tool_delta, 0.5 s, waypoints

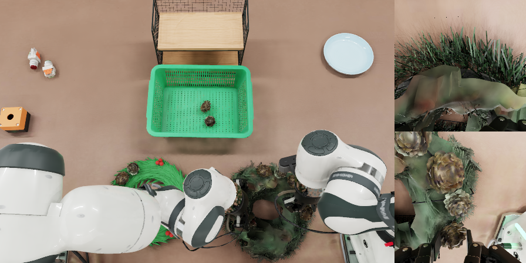R 303 951 117, 20 94 -27, 97 -14 22, 39. L 145 1014 132, 44 90 -1, 3 0 100, 89. Camera 1051, -2 93 36, 100 2 0

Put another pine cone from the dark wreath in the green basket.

R499501434500501500461 L513501511500503500499
